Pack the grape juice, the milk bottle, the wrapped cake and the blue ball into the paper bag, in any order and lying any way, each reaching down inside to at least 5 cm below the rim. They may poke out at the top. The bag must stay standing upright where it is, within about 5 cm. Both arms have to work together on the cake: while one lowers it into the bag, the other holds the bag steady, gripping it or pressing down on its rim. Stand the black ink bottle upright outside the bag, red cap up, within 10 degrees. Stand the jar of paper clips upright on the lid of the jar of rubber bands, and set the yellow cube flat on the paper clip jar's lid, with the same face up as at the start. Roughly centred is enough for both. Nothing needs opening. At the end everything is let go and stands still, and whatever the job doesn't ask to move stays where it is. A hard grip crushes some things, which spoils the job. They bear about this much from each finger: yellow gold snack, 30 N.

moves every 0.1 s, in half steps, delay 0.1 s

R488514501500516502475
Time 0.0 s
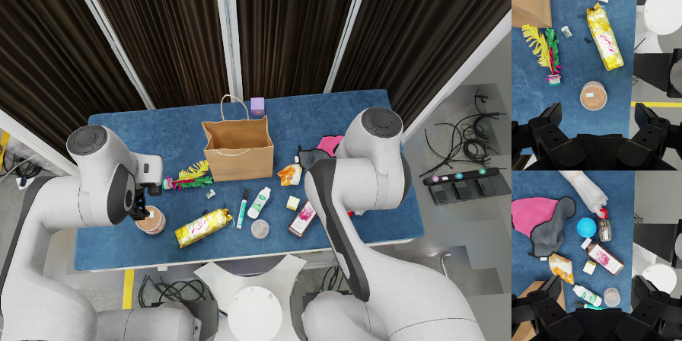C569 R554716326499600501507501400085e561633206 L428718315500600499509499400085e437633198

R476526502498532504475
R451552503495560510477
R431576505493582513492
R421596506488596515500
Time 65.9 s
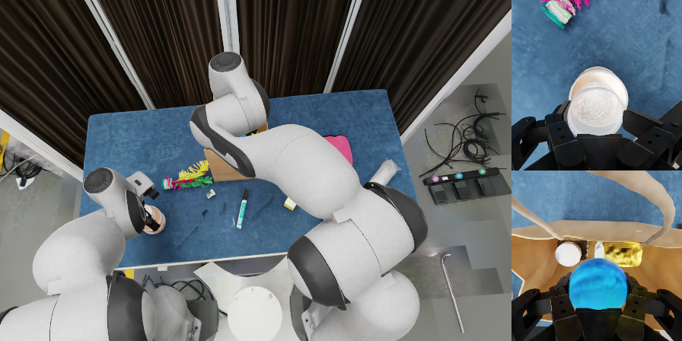C569 R485736368501600494599500511053e539633273 L410769315500600500576500435062e441625240

R500506496 L500496498
R500504498 L500496498
L500498498
L500498496
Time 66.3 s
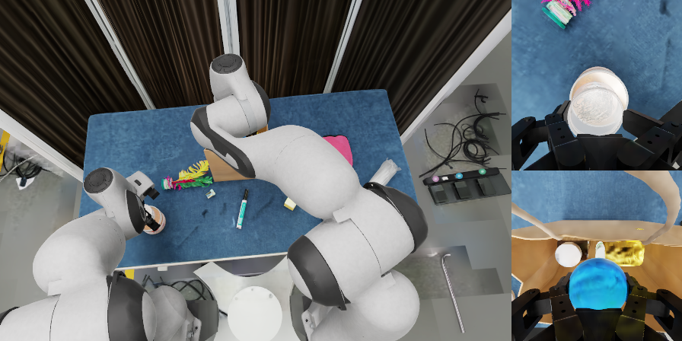C569 R485737367501600494600500509053e539633273 L410769316500600500576500435062e441625240

L502500496
L502500496
L503500494
L503502494
L503502494
L502500496
hold
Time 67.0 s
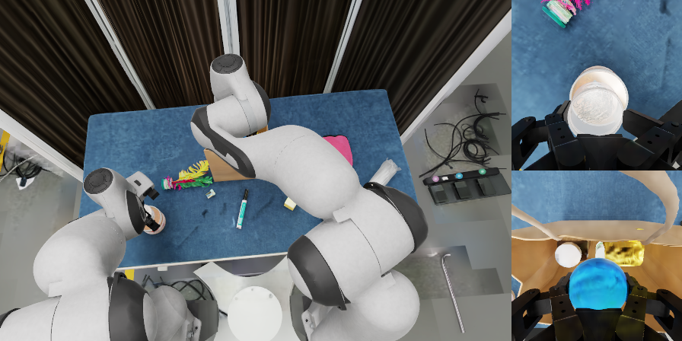C569 R485737367500600494600500509053e539633273 L410769315500600500576500435062e442625240

hold
hold
hold
hold
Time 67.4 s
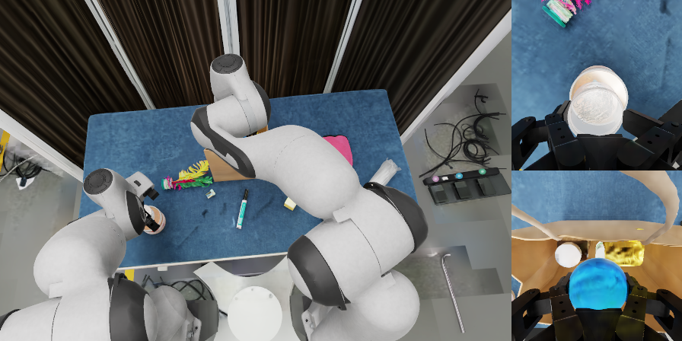C569 R485737367500600494600500509053e539633273 L410769315500600500576500435062e442625239

hold
R500510500 L504508500
R500520498 L504516498
R500532498498500500490 L504522498
R498544498 L506528501
R498546500 L504524504
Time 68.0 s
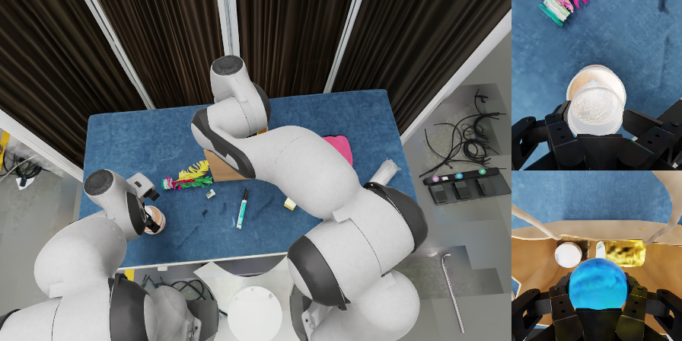C569 R485739367500600494600500509053e539633273 L410770314500600500576500435062e442625239

R496548502 L503522506
R498536504 L503518510502500500524
R498526504 L501516510502500500524
R498516504 L501516510502500500524
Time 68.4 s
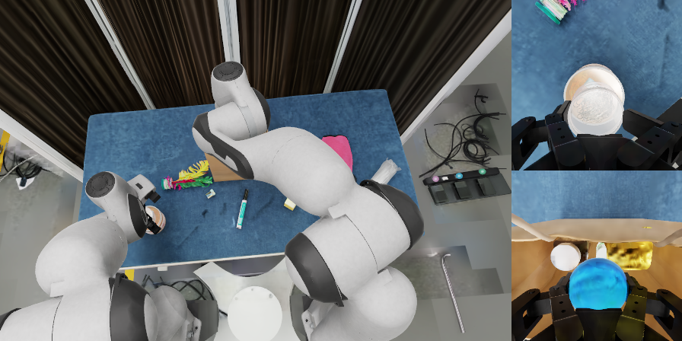C569 R485744366500600493600500509053e538634274 L411770314499600500576501435068e442625240

R498512504 L501516510500498500516
R498510504498500500520 L503516508
R500510504498500498520 L501512506
R500508504498498498520 L497484506
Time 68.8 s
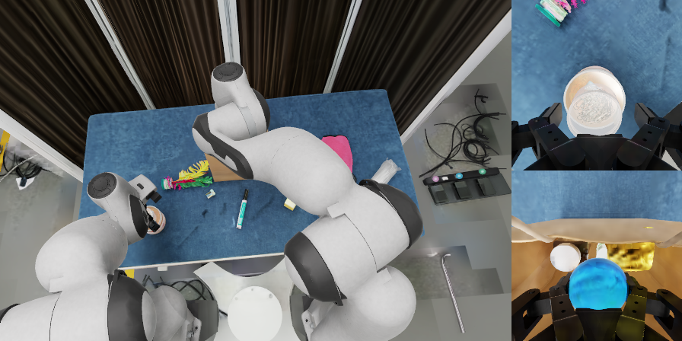C569 R485744366500600493600500508060e538634274 L412772314500600501576501435084e441625241

R499506506500498498514 L495454506
R497474508 L493408505
R497442510 L496368504
R499396508 L542364506504516504477
